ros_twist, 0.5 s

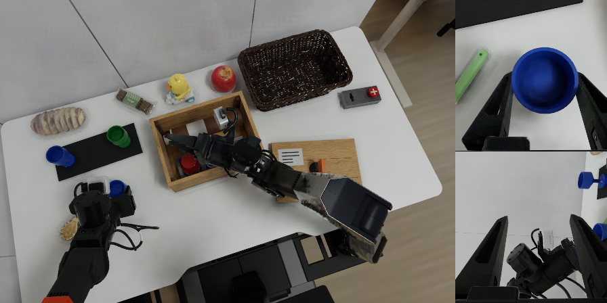R 370 62 213, 57 82 2, 4 -1 -100, 54. L 336 250 63, 67 -11 -73, -17 -99 0, 50. Camera 132 9 855, 26 -9 -96, -31 -95 0

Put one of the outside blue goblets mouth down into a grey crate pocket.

right_twist: {linear: {x: 0.000, y: 0.000, z: 0.000}, angular: {x: 0.00, y: 0.00, z: 0.00}}
right_gripper: {position: 0.054}
left_twist: {linear: {x: 0.007, y: -0.014, z: 0.150}, angular: {x: -0.27, y: 0.03, z: 0.03}}
left_gripper: {position: 0.008}
